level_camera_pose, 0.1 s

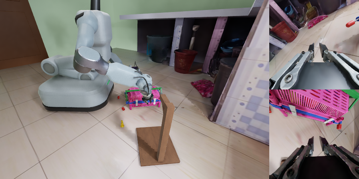R 122 579 781, 22 88 42, 89 -35 28, 21. L 133 557 1307, 94 34 7, -11 49 -86, 18. Camera 712, 0 49 87, 100 0 0
R530645445522588542589465528021 L533639577594534507489549414018

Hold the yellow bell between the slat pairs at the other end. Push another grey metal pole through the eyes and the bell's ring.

R521644440519591536589468533020 L529638588592532525510540409018
